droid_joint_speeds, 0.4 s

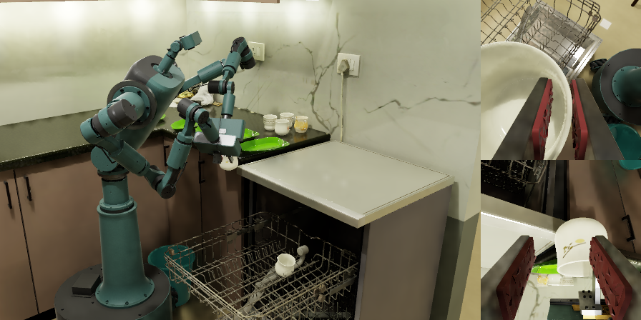R joints 155 -125 63 120 14 -127 -26, 296 -75 72, 19 65 -74, -97 26 -1, 34. L joints -61 80 25 -120 -104 28 -1, 264 16 52, -8 -53 -85, -99 17 -1, 10. Camera 520 -1715 671, -10 93 -34, 99 10 0

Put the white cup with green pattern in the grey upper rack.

[0.00, -0.01, 0.00, 0.00, -0.01, 0.00, -0.01, 0.60, 0.26, 0.35, -0.14, 0.37, -0.09, 0.15, 0.23, 1.00]
